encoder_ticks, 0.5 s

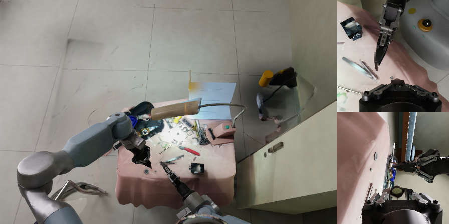R joints -46 58 -42 93 -65 -25 14, 422 78 74, 77 62 -18, 5 21 98, 31. L joints -14 -48 71 -76 -17 -11 66, 415 136 58, -29 -38 -88, -80 60 0, 0. Camera 50 53 1289, 47 1 -88, 3 -100 1
1522,2703,1570,3100,1307,1760,2210,31,1890,1498,2852,1185,1859,1922,2800,0

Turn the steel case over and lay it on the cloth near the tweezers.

1628,2685,1428,3102,610,1721,1813,16,1890,1498,2852,1185,1859,1922,2800,0
